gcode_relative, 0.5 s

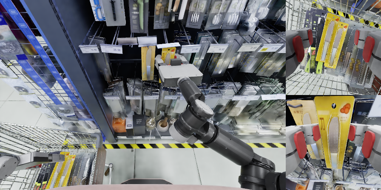R 678 -112 1038, 95 8 -28, 8 -100 -3, 62. L 280 549 622, 23 6 -97, 25 -97 0, 106. Base. Camera 80 1 1461, 64 2 -77, 0 -100 -2

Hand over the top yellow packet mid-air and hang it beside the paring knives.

T1 G91 G1 X13.2 Y3.4 Z-1.3 A-0.5 B-0.1 C0.0 S61.6
